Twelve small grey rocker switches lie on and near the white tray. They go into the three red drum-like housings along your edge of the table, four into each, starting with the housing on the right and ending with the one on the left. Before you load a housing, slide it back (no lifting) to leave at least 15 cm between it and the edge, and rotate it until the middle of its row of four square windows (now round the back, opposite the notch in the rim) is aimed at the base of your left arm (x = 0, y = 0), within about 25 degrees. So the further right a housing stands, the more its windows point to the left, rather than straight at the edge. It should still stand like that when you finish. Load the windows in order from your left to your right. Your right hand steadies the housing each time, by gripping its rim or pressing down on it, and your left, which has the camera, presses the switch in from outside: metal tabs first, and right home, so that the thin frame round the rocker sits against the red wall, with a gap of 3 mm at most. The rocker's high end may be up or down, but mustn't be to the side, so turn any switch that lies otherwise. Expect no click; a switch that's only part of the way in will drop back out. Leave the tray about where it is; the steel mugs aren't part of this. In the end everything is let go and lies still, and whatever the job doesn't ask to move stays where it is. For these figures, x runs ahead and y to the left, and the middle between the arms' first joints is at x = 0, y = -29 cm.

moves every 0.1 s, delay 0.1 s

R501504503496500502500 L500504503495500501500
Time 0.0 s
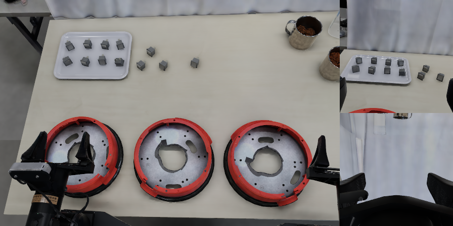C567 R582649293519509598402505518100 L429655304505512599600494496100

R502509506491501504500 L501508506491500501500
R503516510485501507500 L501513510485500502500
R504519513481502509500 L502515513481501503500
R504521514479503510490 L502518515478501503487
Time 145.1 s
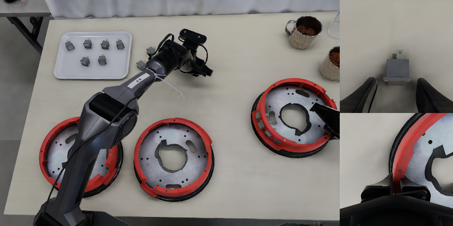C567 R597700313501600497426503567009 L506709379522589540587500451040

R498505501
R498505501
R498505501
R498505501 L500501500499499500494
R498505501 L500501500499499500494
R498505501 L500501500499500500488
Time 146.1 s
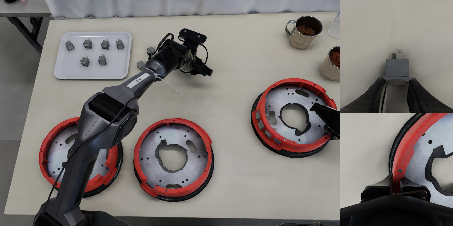C567 R597700313501600497426503567009 L506709379522589539587500451023

R498505501 L500501500500500500494
R498505501 L500501500500500500494
R498505501 L500497500500500500494
R498505501 L500493500500500500504
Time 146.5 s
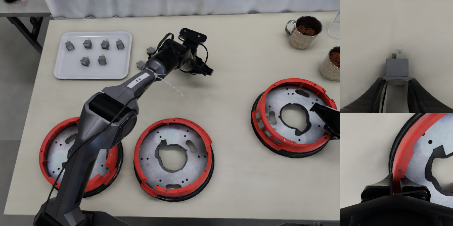C567 R597700313501600497426503567009 L506709379522589540587500451023

R498505501 L506482496
R498505501 L512472491
R498505501 L521469484
R498505501 L530470477501501498500
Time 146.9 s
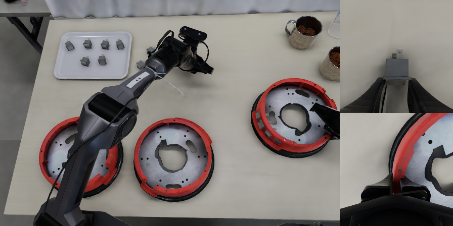C567 R597700313501600497426503567009 L507704378521590539588499452023

R498505501 L536474472
R498505501 L528482478
R498505501 L526484477
R498505501 L526483476501501499500
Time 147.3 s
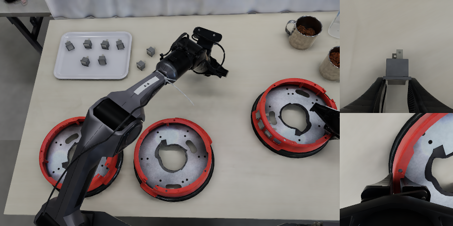C567 R597700313501600497426503567009 L517699370523589538587499451023

R498505501 L530481472
R498505501 L526483477
R498505501 L525483475
R498505501 L525483473502500498500
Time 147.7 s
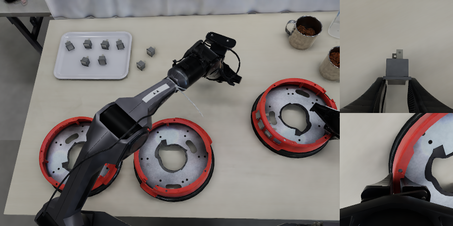C567 R597700313501600497426503567009 L526696363524589538587498450023

R498505501 L528482469
R498505501 L523484475
R498505501 L522486472501501499500
R498505501 L522485471501501498500
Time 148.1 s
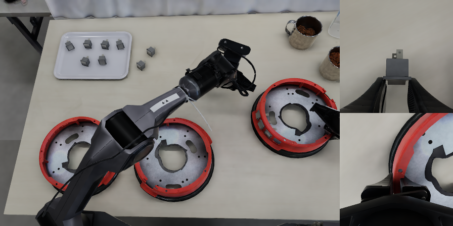C567 R597700313501600497426503567009 L534693355525589539587497450023

R498505501 L525483467502501498500
R498505501 L521485473
R498505501 L520486470501500498500
R498505501 L519486468
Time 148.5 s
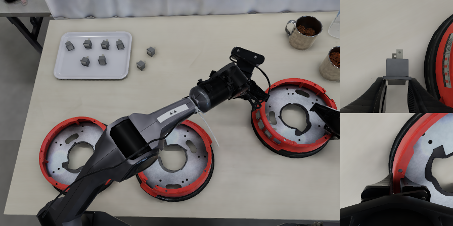C567 R597700313501600497426503567009 L541690346527588539586496449023

R498505501 L521484464502500498500
R498505501 L517486471
R498505501 L516487469502501498500
R498505501 L515488466
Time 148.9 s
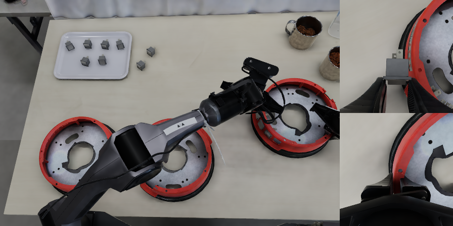C567 R597700313501600497426503567009 L548686336529587540586495449023

R498505501 L516488461
R498505501 L513490468
R498505501 L512491466501500499500
R498505501 L511491465
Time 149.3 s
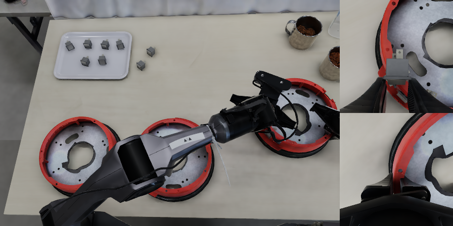C567 R597700313501600497426503567009 L553685325529587540586495449023

R498505501 L511491460
R498505501 L508493467
R498505501 L504500466500500501500
R498505501 L499506464500500503500
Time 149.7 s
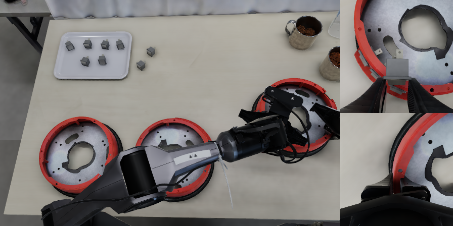C567 R597700313501600497426503567009 L556684314530586540586494449023

R498505501 L497510460500499505500
R498505501 L498507468500500504500
R498505501 L498512476501500503500
R498505501 L497518484
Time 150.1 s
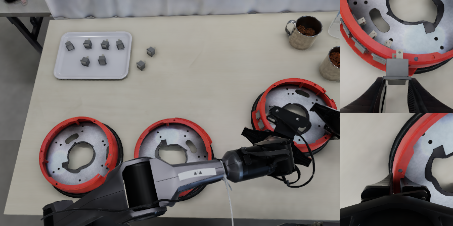C567 R597700313501600497426503567009 L556687303526588539586497449024

R498505501 L497520488501499502500
R498505501 L500518488501500501500
R498505501 L501515489
R498505501 L501513491501501501500
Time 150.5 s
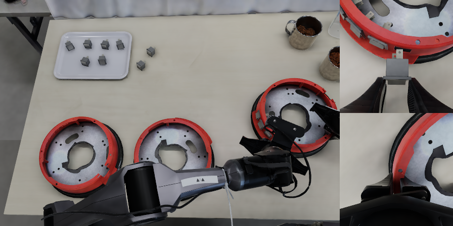C567 R597700313501600497426503567009 L555692300524588540587499450024

R498505501 L502512496
R498505501 L503511499
R498505501 L504511501
R498505501 L505509502
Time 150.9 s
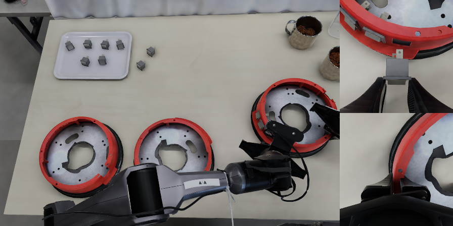C567 R597700313501600497426503567009 L555696300523589540587500450024

R498505501 L506505504
R498505501 L506502507
R498505501 L505501505
R498505501 L503501503
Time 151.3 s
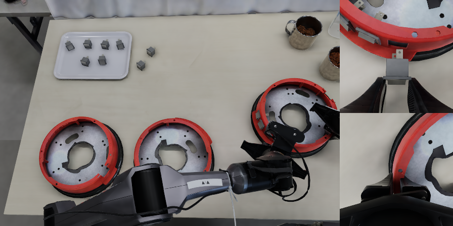C567 R597700313501600497426503567009 L557697300524589540587499450024

R498505501 L501502502
R498505501 L500502502
R498505501 L500502502
R498505501 L500502502
R498505501 L500501501
R498505501
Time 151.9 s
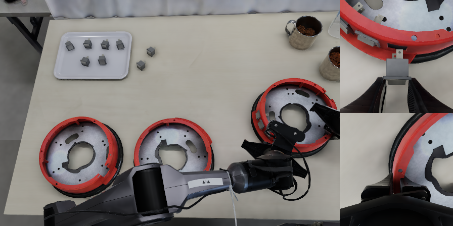C567 R597700313501600497426503567009 L557697300524589540587500450024

R498505501
R498505501
R498505501
R498505501
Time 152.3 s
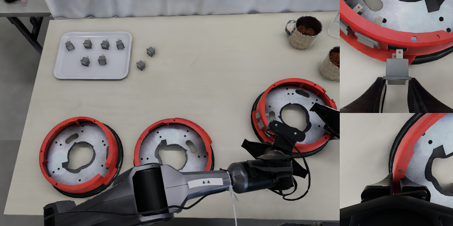C567 R597700313501600497426503567009 L557697301524588540586500450024

R498505501
R498505501 L500501501500501501500
R498505501 L500502502499502500500
R498505501 L501501503
R498505501 L502501503
R498505501 L502500502
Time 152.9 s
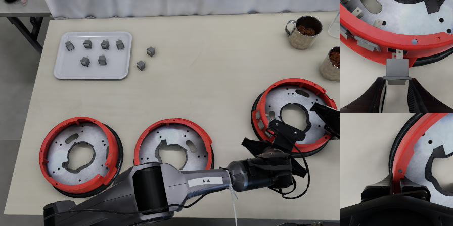C567 R597700313501600497426503567009 L557697302524588540585501448024

R498505501 L503500501
R498505501 L504500501
R498505501 L503501502
R498505501 L502501502
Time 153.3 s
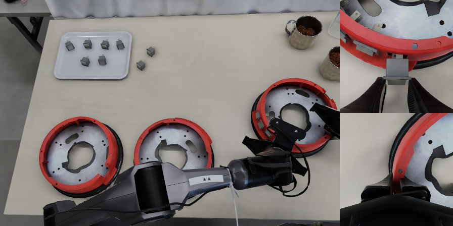C567 R597700313501600497426503567009 L558698303525588540585500447024

R498505501
R498505501
R498505501 L501498499
R498505501 L500498498
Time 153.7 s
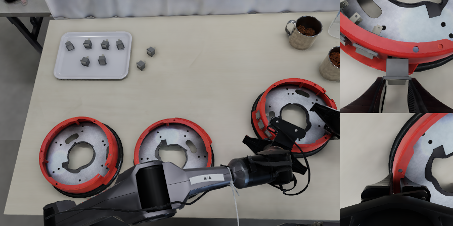C567 R597700313501600497426503567009 L558698303525588540585500447024

R498505501
R498505501
R498505501
R498505501
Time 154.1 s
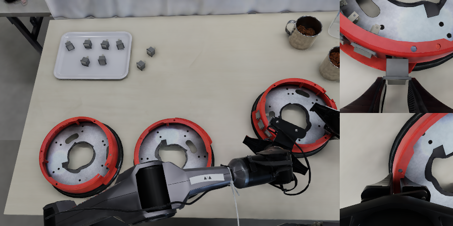C567 R597700313501600497426503567009 L558698303525589539585499448024

R498505501
R498505501
R498505501
R498505501
R498505501 L500500501499500501500
R498505501 L499501502497500502500
R498505501 L500501502497500502500
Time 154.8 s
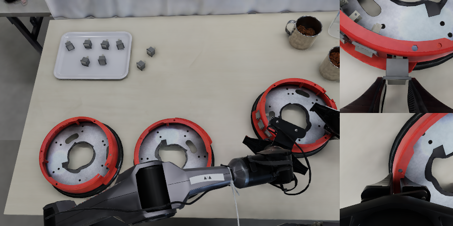C567 R597700313501600497426503567009 L558698303524589538585499448024

R498505501 L500503502
R498505501 L501503501
R498505501 L503502500
R498505501 L503501499
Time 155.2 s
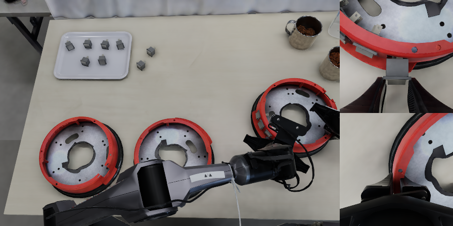C567 R597700313501600497426503567009 L558697303523590537586499449024

R498505501 L504500499
R498505501 L505499500
R498505501 L505499500
R498505501 L505500502
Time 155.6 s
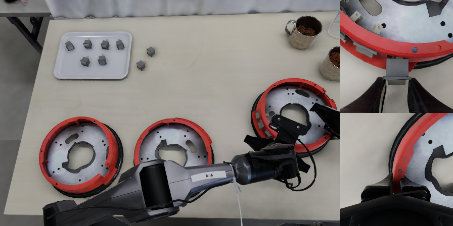C567 R597700313501600497426503567009 L558697303521591536586500449024

R498505501 L504500505
R498505501 L505501506
R498505501 L506502506
R498505501 L506502507
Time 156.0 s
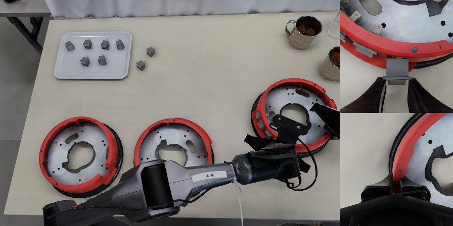C567 R597700313501600497426503567009 L558697303521591536586501449024

R498505501 L506503508502501498500
R498505501 L505503508504503496500
R498505501 L504502505505506496500
R498505501 L503502504506508495500
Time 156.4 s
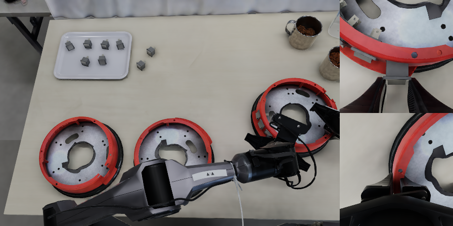C567 R597700313501600497426503567009 L559699304523590537585500447024

R498505501 L502501504507508495500
R498505501 L502501506507508494500
R498505501 L503502508508508494500
R498505501 L504501508506506495500
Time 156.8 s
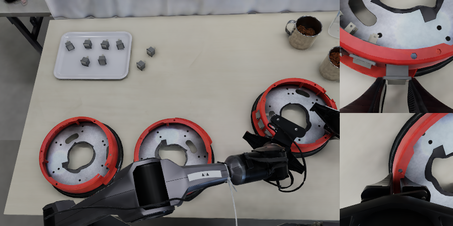C567 R597700313501600497426503567009 L559699305531586541579500439024

R498505501 L505500507504504496500
R498505501 L503500504502502498500
R498505501 L502500502
R498505501
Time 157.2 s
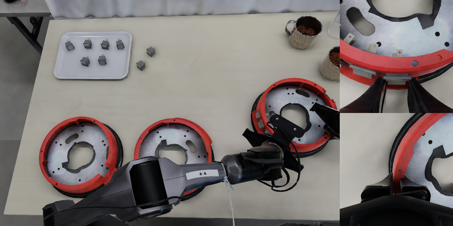C567 R597700313501600497426503567009 L560699307534584542578499437024

R498505501
R498505501
R498505501
R498505501
R498505501
R498505501
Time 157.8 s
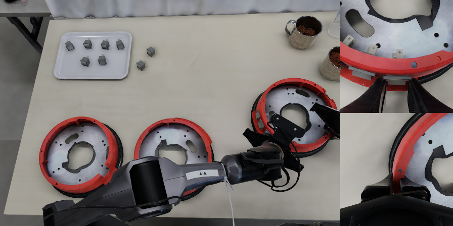C567 R597700313501600497426503567009 L560699307535583542577500436024

R498505501
R498505501
R498505501
R498505501
R498505501 L500500500500500500514
R498505501 L500500500500500500505
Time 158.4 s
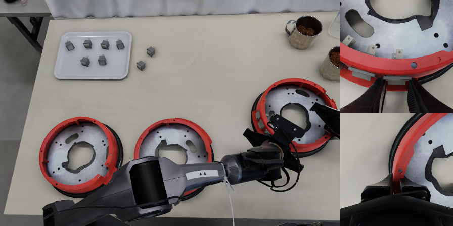C567 R597700313501600497426503567009 L560699307535583542577499437028

R498505501
R498505501
R498505501
R498505501
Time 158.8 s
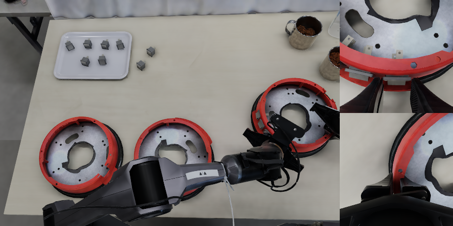C567 R597700313501600497426503567009 L560699307535583542577499436029

R498505501
R498505501 L498500497
R498505501 L496500494
R498505501 L495502492501500500504
R498505501 L495504492
R498505501 L498502491
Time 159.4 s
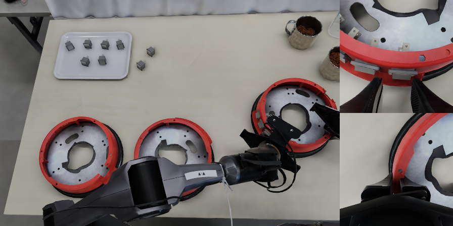C567 R597700313501600497426503567009 L558701307534584543578501438032

R498505501 L500499491
R498505501 L502497494500500500494
R498505501 L502496497500500500494
R498505501 L504496499500500500488
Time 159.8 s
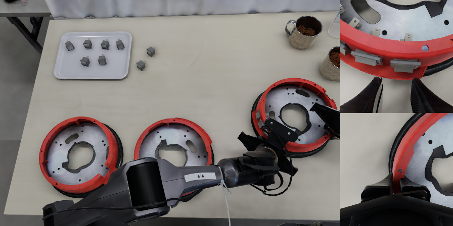C567 R597700313501600497426503567009 L557702306534583544578501438027

R498505501 L504497501500500500488
R498505501 L505498502500500500488
R498505501 L504501503500500501490
R498505501 L503504503499500502493
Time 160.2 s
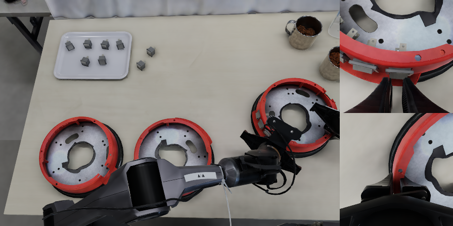C567 R597700313501600497426503567009 L559700307536582544578499438007

R498505501 L502505502
R498505501 L501505502
R498505501 L501504503
R498505501 L499504500
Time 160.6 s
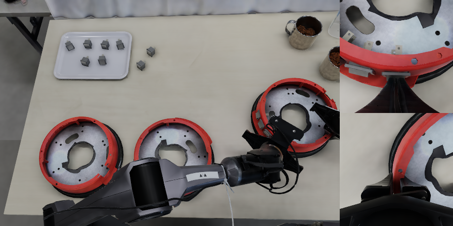C567 R597700313501600497426503567009 L560700307535583543578500438002

R498505501 L498503498
R498505501 L497503495
R498505501 L497503495500501500500
R498505501 L498500496
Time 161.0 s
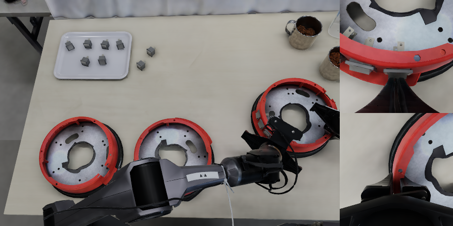C567 R597700313501600497426503567009 L558702306533584543578501438002

R498505501 L500497498
R498505501 L502495498
R498505501 L502495498
R498505501 L501496498
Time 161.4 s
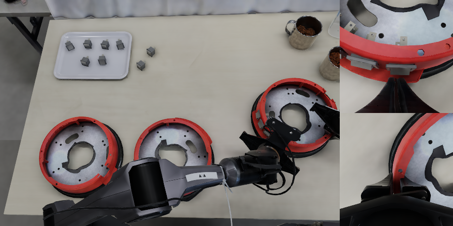C567 R597700313501600497426503567009 L558702306534584543578500437002

R498505501 L501497499
R498505501 L501498499
R498505501
R498505501
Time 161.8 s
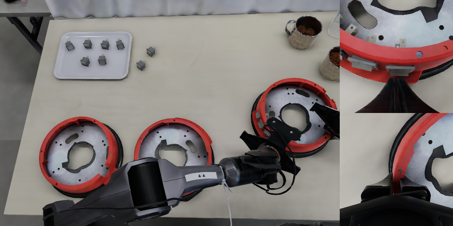C567 R597700313501600497426503567009 L558701306535583543578500437002

R498505501
R498505501
R498505501
R498505501
R498505501 L497500494
R498505501 L493500490
R498505501 L491500496501504500500
R498505501 L491500505501508499500
R498505501 L492500513501511499500
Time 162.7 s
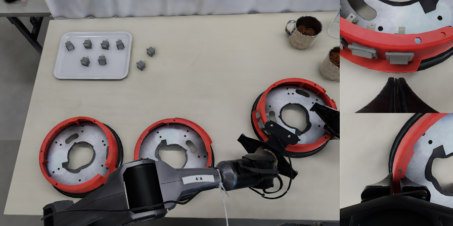C567 R597700313501600497426503567009 L556701303536583542575500434002

R498505501 L493500517502512499500
R498505501 L494500514501507499500
R498505501 L495500511500507499500
R498505501 L495500510500507499500
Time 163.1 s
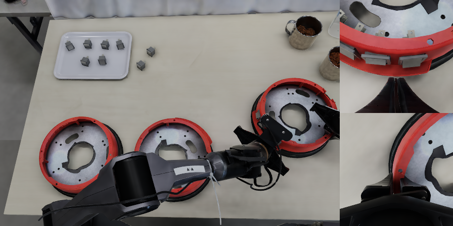C567 R597700313501600497426503567009 L554701308542582539568501426002

R498505501 L495500509500508499500
R498505501 L495501510500507499500
R498505501 L494501512500506500500
R498505501 L494501511500506500500
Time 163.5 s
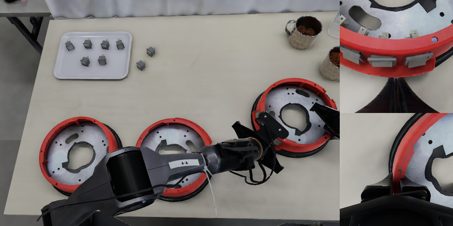C567 R597700313501600497426503567009 L553701309546582535560500420002

R498505501 L495500509500505499500
R498505501 L497500506500503499500
R498505501 L499500504
R498505501 L499500503
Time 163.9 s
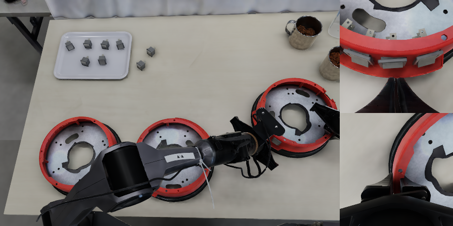C567 R597700313501600497426503567009 L552701311548582533556500417002

R498505501 L499500503
R498505501 L499500503
R498505501 L499500502
R498505501 L499500502
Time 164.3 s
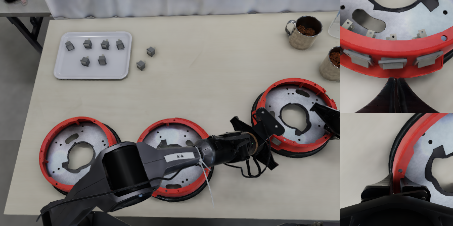C567 R597700313501600497426503567009 L552701311548582532556500417002

R498505501
R498505501
R498505501
R498505501
R498505501
R498505501
R498505501 L500500499
R498505501 L501500498
R498505501
R498505501
R498505501 L502500502
R498505501 L504500505
R498505501 L503501504
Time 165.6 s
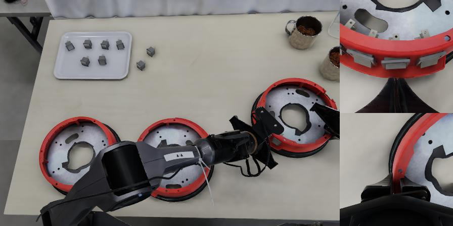C567 R597700313501600497426503567009 L552700312548581533556499417002

R498505501 L502503502
R498505501 L501506502
R498505501 L503505503
R498505501 L504506504
